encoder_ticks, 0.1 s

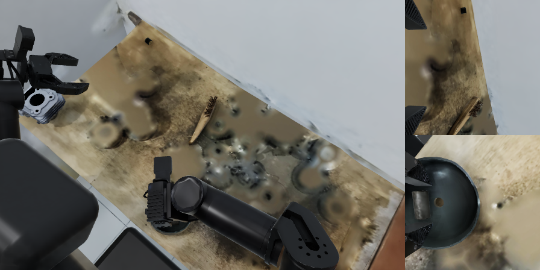R joints -76 -27 111 -115 -134 33 -66, 227 -22 39, 2 1 -100, 67 -74 0, 56. L joints 3 7 47 -129 -31 47 -92, 373 436 212, 75 -33 -58, -38 -92 3, 103. Camera 154 -207 952, 34 28 -90, 63 -77 0
1187,1740,3309,739,523,2426,1301,56,2086,2123,2584,579,1695,2587,1004,103

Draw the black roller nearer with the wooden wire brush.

1185,1739,3307,735,520,2424,1298,58,2086,2123,2584,579,1695,2587,1004,103
